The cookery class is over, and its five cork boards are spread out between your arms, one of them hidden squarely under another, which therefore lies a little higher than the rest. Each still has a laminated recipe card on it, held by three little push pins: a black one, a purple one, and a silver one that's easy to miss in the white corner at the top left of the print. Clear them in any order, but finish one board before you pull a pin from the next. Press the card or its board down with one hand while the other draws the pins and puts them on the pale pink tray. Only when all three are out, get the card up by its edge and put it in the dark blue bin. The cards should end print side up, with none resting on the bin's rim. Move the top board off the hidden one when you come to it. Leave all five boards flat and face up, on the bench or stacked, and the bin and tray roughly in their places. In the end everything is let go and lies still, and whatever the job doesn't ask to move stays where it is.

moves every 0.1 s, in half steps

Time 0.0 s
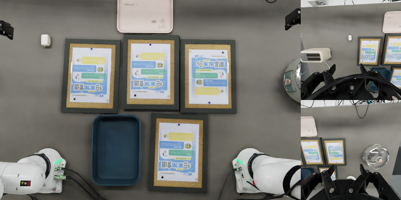C585 R631708333499600491600501497089e630649221 L360713326497600494600503500089e366647211

R496512502500500500460 L512506498502502500460
R492526502500500500460 L524510494502504498460
R482552506502500500460 L550522490506508496460
R472574512504500500460 L572530484508512494460
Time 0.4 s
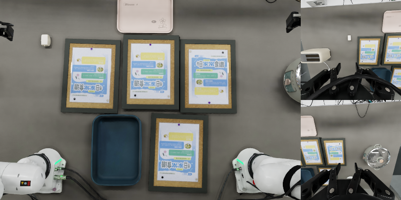C585 R631712334499600491600501498051e630649221 L363715326497600494600503498053e366647210

R468580510504500500472 L580532478510512492460
R464584508504500500478 L586530468510512492460
R462586508504502500493 L588528464512512490463
R462588508 L590528462514512490478
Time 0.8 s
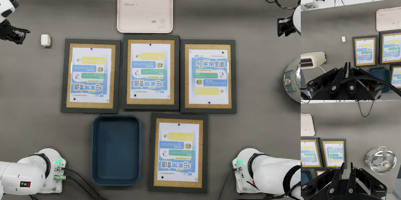C585 R627723335499600492600501499026e629649221 L374721325499600497600501492009e367646208

R468568506 L572520466512508492491
R468568506 L572522464512508492500
R466570510504502500500 L576524464512510492500
R464580512 L584528464512510490500
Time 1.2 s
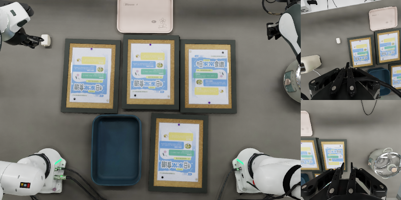C585 R623736336500600492600500500026e628649223 L386726322502600502599498485000e367646203

R468566508 L570522468510508492500
R468570508504502500500 L570522468510508492500
R466574510 L574522468510510490500
R464582512506504500500 L584526466512512490500
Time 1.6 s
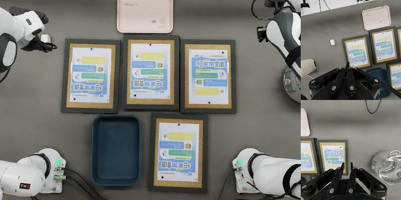C585 R619747337500600493600500500026e627650225 L397731320505600505598496479000e368646200

R468566508 L568520468510510492500
R468570510 L570522468510510492500
R468572510504502500500 L572522468512510490500
R464580512 L582524468512510490500
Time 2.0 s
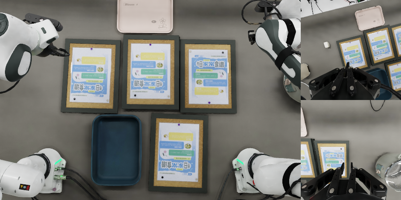C585 R615759338500600495600500500026e626652229 L408736318508599509596494473000e368646199

R470566510 L566518468510508492500
R468570510 L568518468510510492500
R466572512504502500500 L572518468510510490500
R464582514506502500500 L580522468512512490500
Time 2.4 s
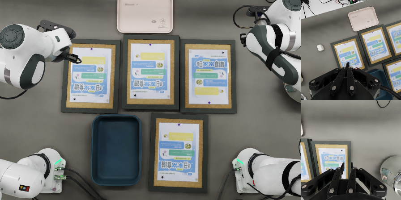C585 R611770340500600495600500501026e625654234 L419741315512599512594493467000e369646198

R468566510 L564518470510510490500
R468570510 L566520470510510492500
R468572512 L570522472510510490500
R464580514506504500500 L580526472510512490500
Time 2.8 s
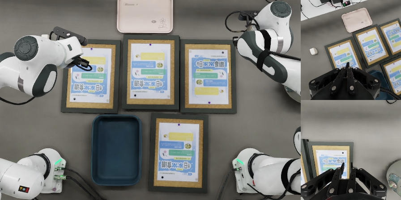C585 R607781341500600496600500501026e623657239 L429745312516597516592491462000e370646198

R470566512 L566520474508510492500
R468570512 L570526476508512492500
R466572512 L576528480508512492500
R462578514504502500500 L586534480510512490500
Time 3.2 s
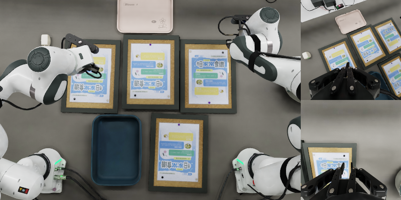C585 R603792342500600498600500501026e621661244 L439748309519596519589491456000e371646198

R468562514 L572530484506510492500
R472554514 L574532484506510492500
R474544516 L576532484506512492500
R474538520 L588536482508512490500
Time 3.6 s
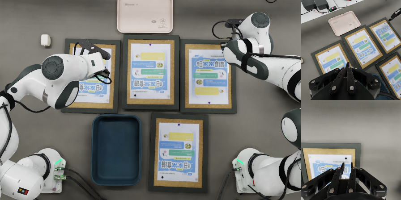C585 R599801342500600498600500501026e619664249 L450753306523595522586490450000e373646201

R478528520 L572530484506510492500
R482524518 L574532482506510492500
R486522516 L576532482508510490500
R490522514 L586534482508512490500
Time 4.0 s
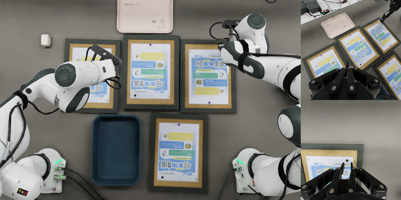C585 R598806342500600498600501501026e618667252 L461758304528593524583490445000e377647206

R490518514 L570528482506510492500
R492510514 L574530482506510492500
R492504514 L578530484508510492500
R492500514 L588532484510512490500
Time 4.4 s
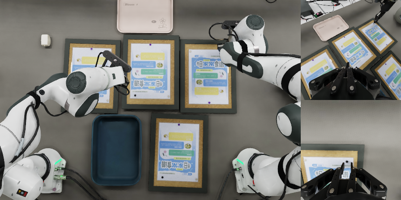C585 R598807342500600498600501501026e618668253 L471763301532591525579489440000e380648210

R492498512 L572526488508510494500
R492498512 L576530490508510494500
R492500510 L582528492508510494500
R496502506 L594530493508512492500
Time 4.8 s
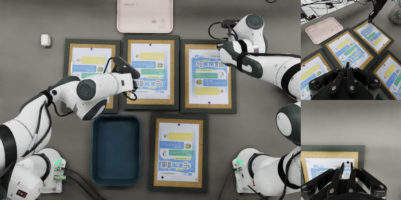C585 R597807344499600499600501500026e618668253 L481768298536589527575489435000e385650215

R498502504 L580524494506510494500
L584528492506512494500
L588528494508512492500
L596532495510512492500
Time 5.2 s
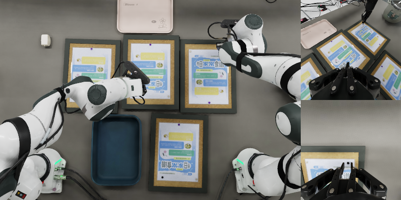C585 R597807344500600499600500500026e618668253 L490772295540588527571489430000e389652221

L578526498508510494500
L582530496508510494500
L586530498510512494500
L594530497512512492500
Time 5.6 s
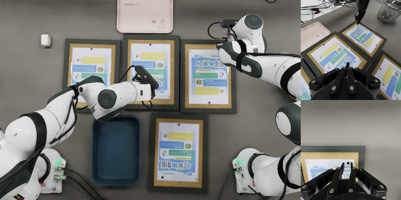C585 R597807344500600499600500500026e618668253 L502777293545585528566490426000e397657225

L578524498510510494500
L582528496510510494500
L586530496510512492500
L594532497512512492500
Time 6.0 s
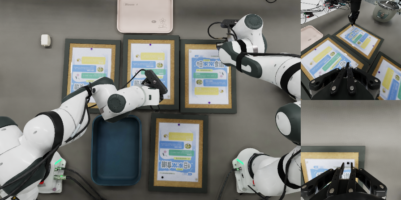C585 R597807344500600499600500500026e618668253 L513782290549583528561491421000e405662227

L578526500510510494500
L582528498510510494500
L588528496510512492500
L596530497512512492500
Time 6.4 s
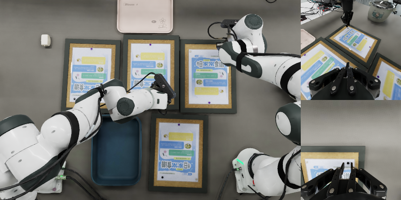C585 R597807344500600499600500500026e618668253 L523787288552580528557492418000e413668228

L580524498510510492500
L582528498512512492500
L588530496512512492500
L594532497514514492500
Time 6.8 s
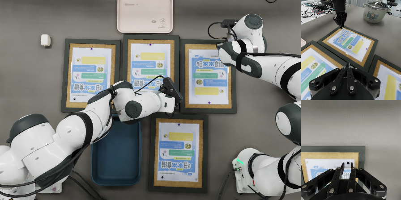C585 R597807344500600499600500500026e618668253 L532791286556578528553493415000e420674229

L580526498512512494500
L584530496514514494500
L584530498514514494500
L584530500516514492500
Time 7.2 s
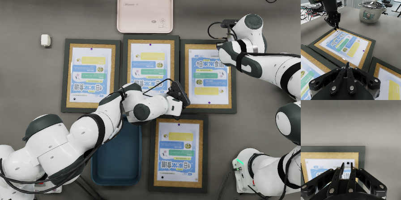C585 R597807344500600499600500500026e618668253 L544797283560575528548494412000e427683229

L576526500514514494500
L564528502514512494500
L550528506512510496500
L540524508512508496500
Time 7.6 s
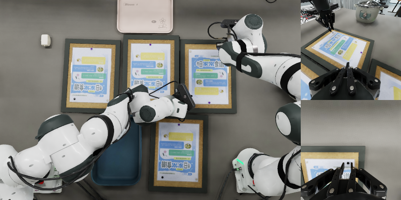C585 R597807344500600499600500500026e618668253 L551802282562573528544496410000e432690229

L532520508512508496500
L528514506510506496500
L524512506508506498500
L520510506508504498500
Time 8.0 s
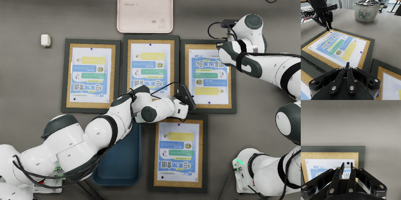C585 R597807344500600499600500500026e618668253 L553805282563572528543497410000e434694229

L518510508508504498500
L516512506508504498500
L514508506506504498500
L514502506506504498500
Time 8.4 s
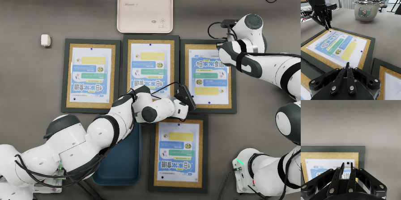C585 R597807344500600499600500500026e618668253 L554808282563572528543498410000e435697229

L514496506506504498500
L514492506506504498500
L512492506506504498500
L512494506506504498500
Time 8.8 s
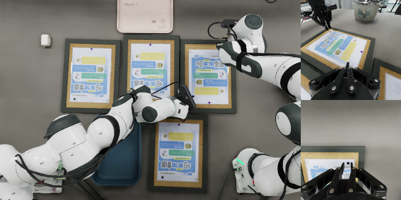C585 R597807344500600499600500500026e618668253 L554808282564572528542498409000e436697229

L510496506506502498500
L506498504
L504500500
hold
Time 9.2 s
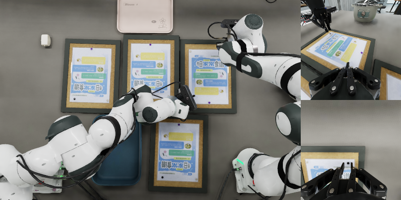C585 R597807344500600499600500500026e618668253 L555807283564571529541500409000e436698228

hold
hold
hold
hold
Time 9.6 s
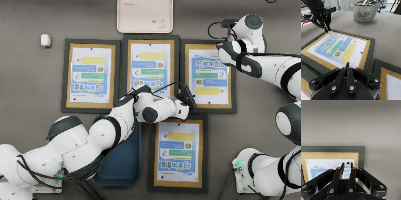C585 R597807344500600499600500500026e618668253 L555807283564571530541501409000e436698228

hold
hold
hold
R502502498 L500502498
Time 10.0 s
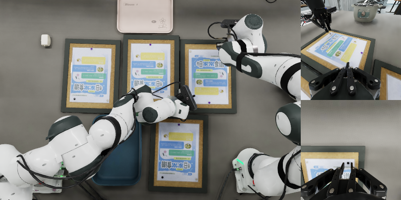C585 R597807344500600499600500500026e618668253 L555807283564571530541500409000e436698228

R500504498502500498500
R500508500 L500504498
R500510500 L500506498
R498512504 L502508498
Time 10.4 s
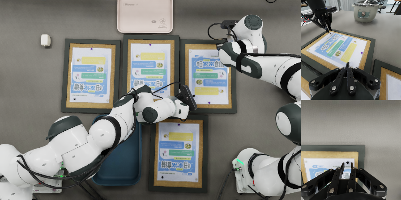C585 R597808343500600499600500500026e618668253 L555808283564571530542500409000e436698228

R498514506 L502510496
R496514508 L504512496
R496516508 L506512496
R496516510 L506512498
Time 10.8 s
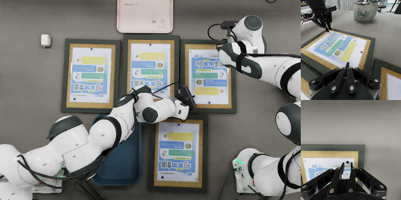C585 R597808343500600498600500500026e618668253 L555809282564571529542500409000e437699228

R496514510 L506512500
R496514512 L506512500
R496512512 L506510502
R496512512 L506510502
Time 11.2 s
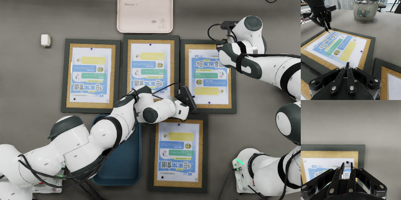C585 R597809343500600499600500500026e618668253 L556810282564571529541500409000e437700228

R496512510 L504508502
R496512508 L504508502
R498510506 L504506502
R500506506 L504506502
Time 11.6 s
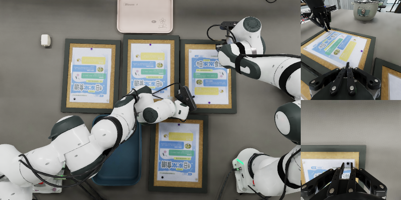C585 R597810343500600500600500500026e617669254 L556811282564571529541500409000e437701228

R500502506 L504506502
R502498506 L504506500
R500496506 L504506500
R500498506 L504504502
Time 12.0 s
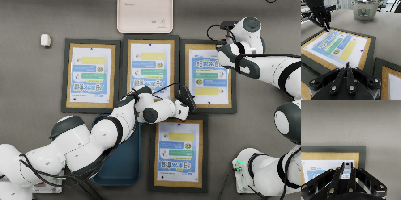C585 R597810344501600500600499500026e617669254 L556812282564571529541500409000e437701228

L504504502
L504502502
L502502502
hold
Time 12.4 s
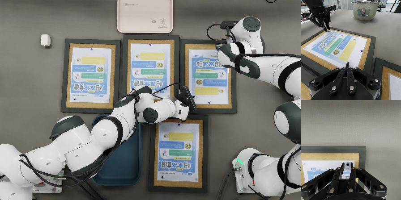C585 R597810344501600501600499500026e617670254 L556812282564571529541500409000e438702228

hold
hold
hold
hold
hold
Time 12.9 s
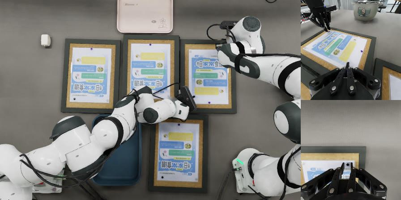C585 R597810344501600500600499500026e617670254 L556812282564571529542500409000e438702228

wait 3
R500500498 L500504500
R500502498 L500506500
L500508500
R500504498 L500510500
R500506498 L498512500
R500506498 L498514500
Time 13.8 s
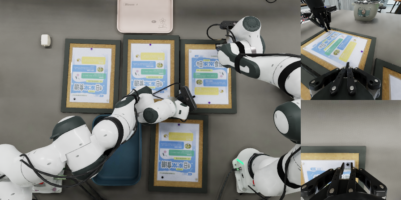C585 R597810344501600500600499500026e617670254 L556812282565570530542500409000e438702228

R500508498 L498516500
R500508500 L498516498
R500510500 L498516498
R500510500 L496516498
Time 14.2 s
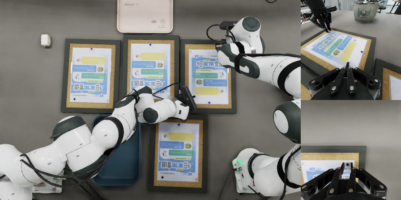C585 R597811344501600499600499500026e617670255 L557812282565570530542500409000e438702228

R500510502 L496514498
R498510502 L496516498
R498508504 L496514498
R498508504 L496514498
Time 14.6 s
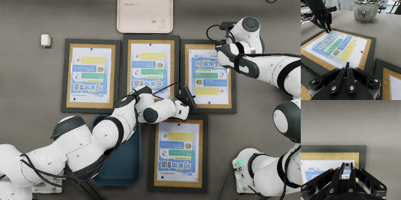C585 R597812343501600499600499500026e617670255 L557812282565570530542500409000e438702228

R498508506 L496514498
R498508506 L496514498
R498508506 L496514498
R498506506 L496514498
R498506508 L496514498
R498504508 L494514498
R498504508 L494514498
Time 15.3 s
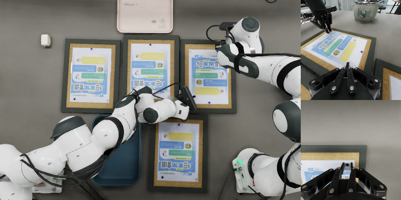C585 R597813343501600499600499500026e617671255 L557812282565570530542500409000e438703228

R498504506 L494514498
R498504504 L494514498
R500504502502498502474 L494514498
R500504500500498500474 L494514498
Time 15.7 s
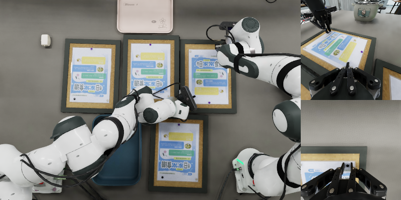C585 R597813344501600500600499500017e617671255 L557812282565570530542500409000e438703228

R500504498500498500475 L494514498
R500504496500498500491 L494514498
R500504496498498500491 L494514498
R500504496498498500491 L494514498
R500504496 L494514498
R500504496 L494514498
R500504496 L494514498
R500504496 L494514498
